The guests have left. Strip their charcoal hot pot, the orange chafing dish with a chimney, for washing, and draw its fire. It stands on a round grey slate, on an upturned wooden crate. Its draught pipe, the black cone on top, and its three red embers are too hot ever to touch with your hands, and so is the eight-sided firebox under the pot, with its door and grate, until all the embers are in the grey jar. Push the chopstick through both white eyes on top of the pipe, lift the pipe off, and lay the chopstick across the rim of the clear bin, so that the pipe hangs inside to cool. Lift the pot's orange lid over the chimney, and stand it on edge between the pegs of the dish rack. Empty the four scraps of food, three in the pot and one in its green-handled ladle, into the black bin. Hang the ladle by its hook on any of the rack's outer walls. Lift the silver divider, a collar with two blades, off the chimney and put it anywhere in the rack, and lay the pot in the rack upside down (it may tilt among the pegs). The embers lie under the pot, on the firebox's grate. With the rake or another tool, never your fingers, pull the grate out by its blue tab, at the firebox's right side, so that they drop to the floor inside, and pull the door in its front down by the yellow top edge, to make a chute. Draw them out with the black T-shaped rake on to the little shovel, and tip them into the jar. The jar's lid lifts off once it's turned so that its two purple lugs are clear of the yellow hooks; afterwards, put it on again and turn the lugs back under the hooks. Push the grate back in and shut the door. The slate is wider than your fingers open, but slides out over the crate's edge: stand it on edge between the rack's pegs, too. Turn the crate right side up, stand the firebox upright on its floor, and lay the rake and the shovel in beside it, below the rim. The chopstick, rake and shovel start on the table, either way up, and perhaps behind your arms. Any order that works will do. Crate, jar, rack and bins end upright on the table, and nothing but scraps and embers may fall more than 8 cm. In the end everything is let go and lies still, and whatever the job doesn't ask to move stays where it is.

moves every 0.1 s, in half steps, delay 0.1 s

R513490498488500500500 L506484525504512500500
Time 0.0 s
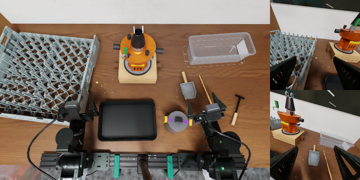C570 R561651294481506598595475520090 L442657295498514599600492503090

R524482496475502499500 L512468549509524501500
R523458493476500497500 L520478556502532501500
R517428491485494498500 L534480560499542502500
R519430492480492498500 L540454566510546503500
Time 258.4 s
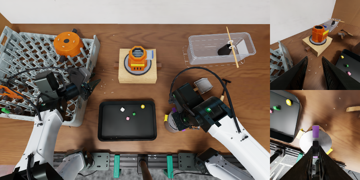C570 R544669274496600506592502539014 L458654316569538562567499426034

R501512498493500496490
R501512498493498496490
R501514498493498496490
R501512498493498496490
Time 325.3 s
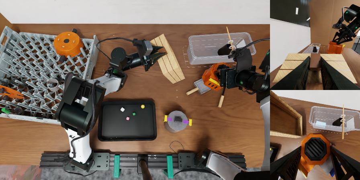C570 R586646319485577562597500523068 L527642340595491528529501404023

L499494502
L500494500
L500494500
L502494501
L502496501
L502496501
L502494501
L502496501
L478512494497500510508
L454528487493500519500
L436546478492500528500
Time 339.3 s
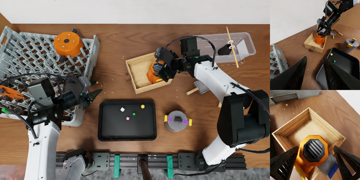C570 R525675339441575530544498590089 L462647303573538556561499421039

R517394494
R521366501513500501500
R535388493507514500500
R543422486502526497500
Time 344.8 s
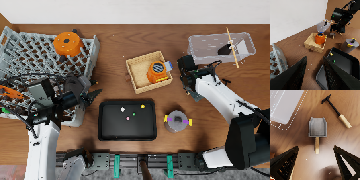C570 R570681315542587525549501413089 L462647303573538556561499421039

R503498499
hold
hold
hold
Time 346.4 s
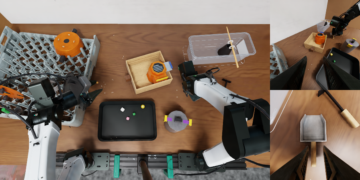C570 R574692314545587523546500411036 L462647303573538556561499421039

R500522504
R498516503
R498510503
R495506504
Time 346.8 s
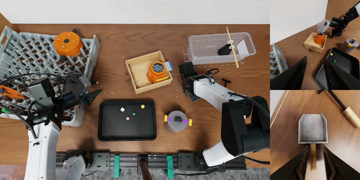C570 R575695314545587522546499411036 L462647303573538556561499421039

R495506504
R495506504
R495506504
R495506501
R495504501
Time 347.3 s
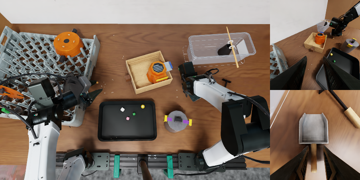C570 R575695315545587523546499411036 L462647303573538556561499421039

R495502501
R497502501
hold
hold
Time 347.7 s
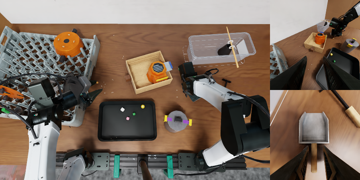C570 R575696315544587523547500412036 L462647303573538556561499421039

hold
hold
R500500500500502500464
R500500500500502500464
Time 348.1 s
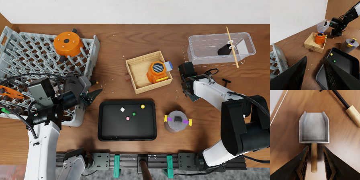C570 R575696315544587523547500412025 L462647303573538556561499421039

R500500500501502498487
R500498500501500498487
R500498500500500500487
R497450505503500499490
R492400509507500500490
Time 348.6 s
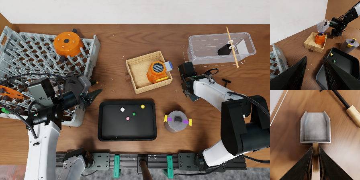C570 R575696314544587522547499412014 L462647303573538556561499421039

R463362522509486505490
R433336546519472511490
R437376546519472511490
R430404535511464509490
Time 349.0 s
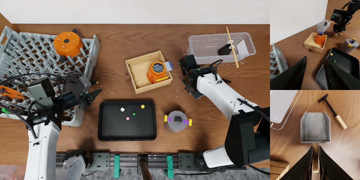C570 R571680314542588521552496414014 L462647303573538556561499421039

R426418523500458507490
R408418524498448508490
R404422528499446509490
R404430524498444508490
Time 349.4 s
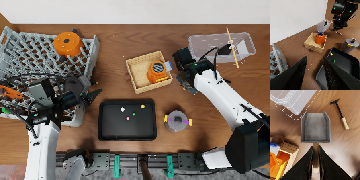C570 R560671316534591525568495427014 L462647303573538556561499421039

R405436522495444509490
R430454519496458507490
R430458519496458507490
R424454515496454507490
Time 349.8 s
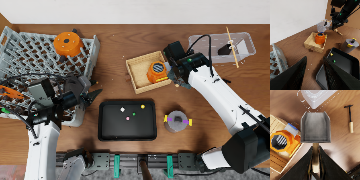C570 R549664318525593528583494445014 L462647303573538556561499421039

R405450518495446509490
R401450518495442509490
R401456518494442510490
R403462514494442510490
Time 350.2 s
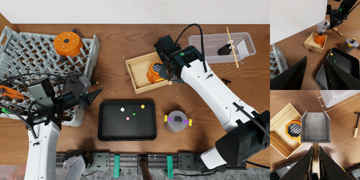C570 R537659320516595527594493467014 L462647303573538556561499421039

R401466513494440510490
R401470510494440510490
R399474509494440510490
R399476509493440512490
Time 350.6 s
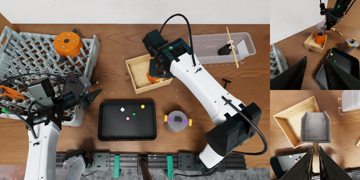C570 R524657322507597523600495494014 L462647303573538556561499421039

R402482509493440512490
R410486507493446512490
R425486501497454510490
R442494503495466509490
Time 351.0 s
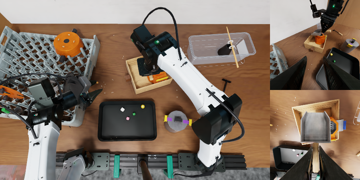C570 R512658324498598518598498520014 L462647303573538556561499421039

R460500504491476507490
R468504507491484507490
R473504507494488506490
R477496507496490507490
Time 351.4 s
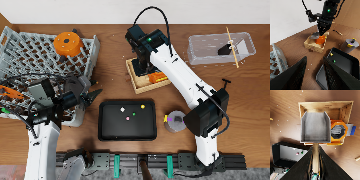C570 R507662325498599511596499530014 L462647303573538556561499421039

R479492508496492507490
R486490508499494506490
R490494508501496505490
R494492506
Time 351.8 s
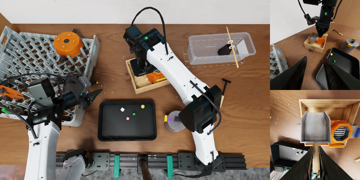C570 R506664325498600507595499532014 L462647303573538556561499421039

R496490502
R496490502
R496490502
R496490502
R496490502
R497490501
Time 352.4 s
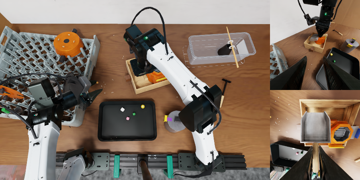C570 R506664326498600507594500533014 L462647303573538556561499421039

R497490501
R499492502
R499492502
R500492500
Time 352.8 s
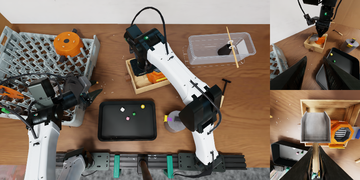C570 R506664326497600507594501533014 L462647303573538556561499421039

R500492500
R500492500
R500492500
R500492500
R500492500
R500492500
R500492500
R500494500
R500496500
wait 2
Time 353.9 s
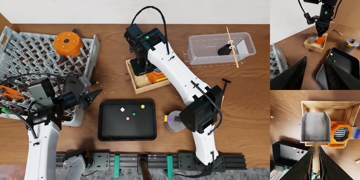C570 R506664326496600508594501533014 L462647303573538556561499421039

hold
R502518501498502499490
R504536500
R507552500
R512558496493502496490
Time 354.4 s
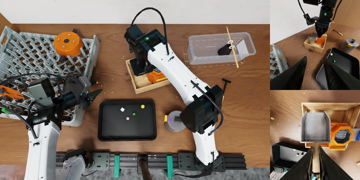C570 R505666327495599509594502533014 L462647303573538556561499421039

R510554499495502497490
R507552504
R505548508501500498490
R505546510505500496490
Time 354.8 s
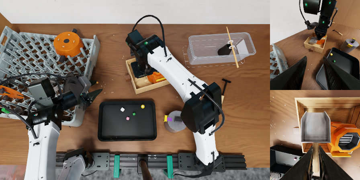C570 R506673328495599509595502532014 L462647303573538556561499421039

R505544510505500496490
R504542512507500497490
R505540510511500497490
R507542504511500497490
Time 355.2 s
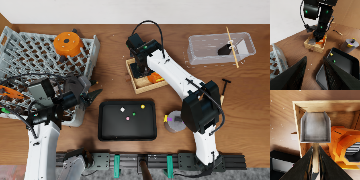C570 R504679331492599514595503532014 L462647303573538556561499421039

R508536495514500497490
R505530491515498498490
R506524490514500497490
R503524490512500496490
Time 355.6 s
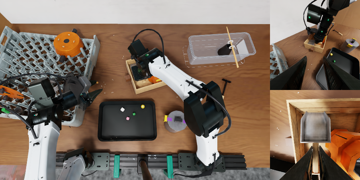C570 R505684332489597522595503532014 L462647303573538556561499421039

R502524489512500496490
R502526489512500496490
R501524491511500497490
R500520493505500496490
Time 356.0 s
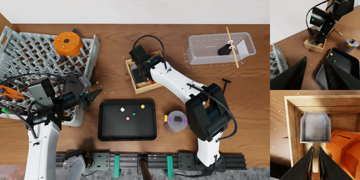C570 R505687331488595529595502532014 L462647303573538556561499421039

R500516496
R499512495
R499512495
R499512495
R499512495
R499512495
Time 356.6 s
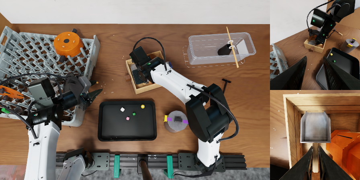C570 R505688331488595530595502533014 L462647303573538556561499421039

R500512496
R502512497
R502512497
R502512497
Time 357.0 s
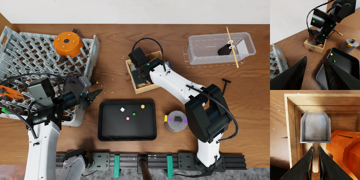C570 R505688331489594531595500533014 L462647303573538556561499421039

R500510496
R499510497
R499508497
R501508498
R501508498
R501508498
R501508498
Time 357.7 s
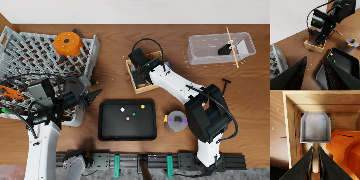C570 R505688331489595531595500532014 L462647303573538556561499421039

R500504500
hold
hold
hold
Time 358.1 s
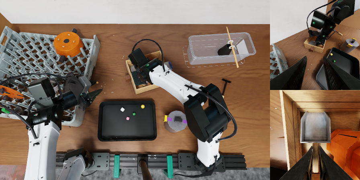C570 R505689330490595530595500532014 L462647303573538556561499421039

hold
R499498502500498500514
R500498500500498500513
R500498500500498500510
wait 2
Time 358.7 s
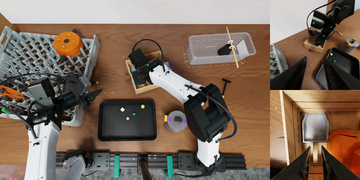C570 R505689330490595530595500532026 L462647303573538556561499421039

hold
R498472503501500503500
R495448504
R495416504
R489388510509500508500
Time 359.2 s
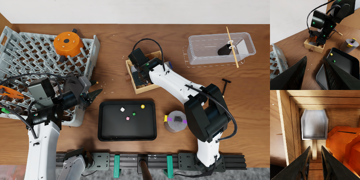C570 R506688329492596527595499533026 L462647303573538556561499421039

R511364509511506509500
R532340510514510511500
R552374506519516511500
R572422501520520510500
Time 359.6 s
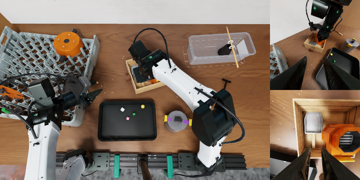C570 R508673327493596527595498532026 L462647303573538556561499421039

R588472485514524504500
R577498481505520499500
R580498480507520500500
R583488482512522500500
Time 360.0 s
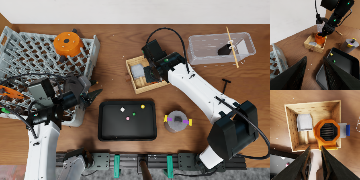C570 R519670325493594532597499524026 L462647303573538556561499421039

R597484479513524501500
R573480488513520501500
R572486485512520500500
R579490482512520500500
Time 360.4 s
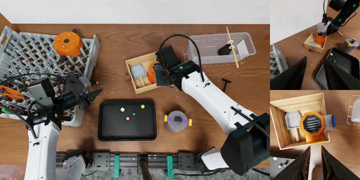C570 R531670322496593537599499515026 L462647303573538556561499421039

R596494476511522497500
R573488483511518497500
R570488484511516497500
R577492481511518497500
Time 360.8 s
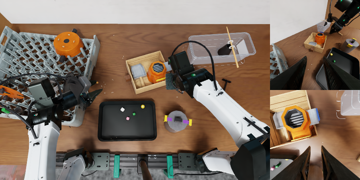C570 R542671319499592540600498506026 L462647303573538556561499421039

R594494475511520497500
R571492482511514497500
R570494481510514499500
R575498475509514501500
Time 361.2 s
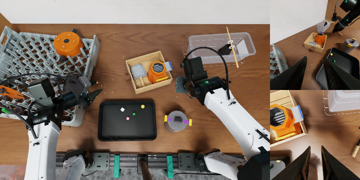C570 R553671315503590543600498497026 L462647303573538556561499421039

R586500470511518502500
R583498470511516502500
R580498471511514502500
R582500472511514502500
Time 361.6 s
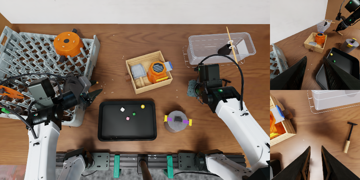C570 R567672311509588547599497486026 L462647303573538556561499421039

R555498479508508502500
R553500478508508502500
R563502477509510501500
R579502470509514501500
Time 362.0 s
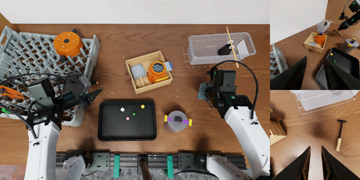C570 R579673308513586549597498478026 L462647303573538556561499421039

R554500476507508500500
R552500480509508501500
R560500478511510502500
R573502472511514502500
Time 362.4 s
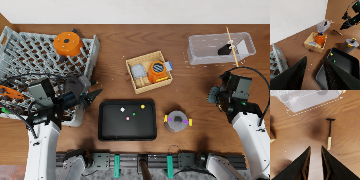C570 R590673305518584551595498469026 L462647303573538556561499421039

R550500479509508501500
R529518490
R518530497503498502500
R516542493500500504500
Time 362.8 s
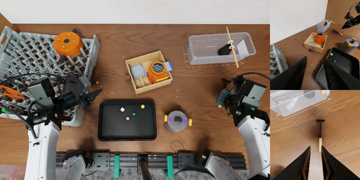C570 R600675303522582553593499463026 L462647303573538556561499421039

R512544491
R510536492
R508530495500500504500
R506526494
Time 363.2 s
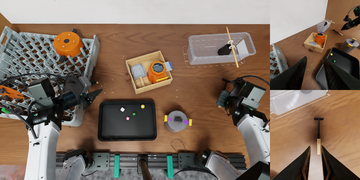C570 R603680303522582553593500462026 L462647303573538556561499421039

R506524494498502503500
R504520493
R503508495502502501500
R501496494504502498500
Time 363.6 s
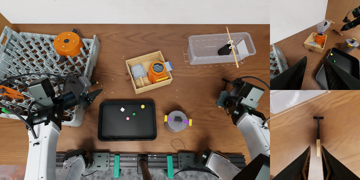C570 R603683303522583552592500462026 L462647303573538556561499421039

R501496494
R501494494
R502494497
R502492497
R503494495
R503494495
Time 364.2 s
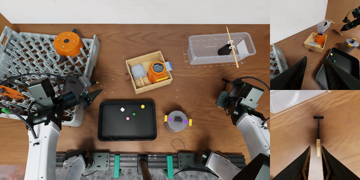C570 R603683303522582552592500462026 L462647303573538556561499421039

R502494497
R501496498
hold
hold
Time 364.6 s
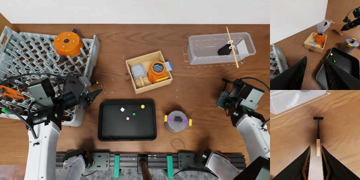C570 R603682303522582553592500462026 L462647303573538556561499421039

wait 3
R511524502500502500509
R519542504500504500509
R516558500495504504505
R506550494491502507500
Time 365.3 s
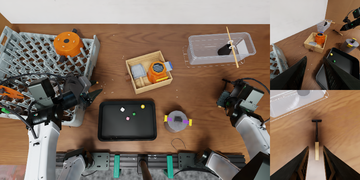C570 R606684304525579556592500460034 L462647303573538556561499421039

R504540498493500503500
R503536502
R503540499495498504500
R500540496492498505500
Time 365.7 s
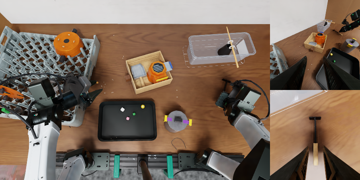C570 R607690305525580555591500459034 L462647303573538556561499421039

R499528497493498503500
R498526499496498502500
R497526501
R496532500493498503500
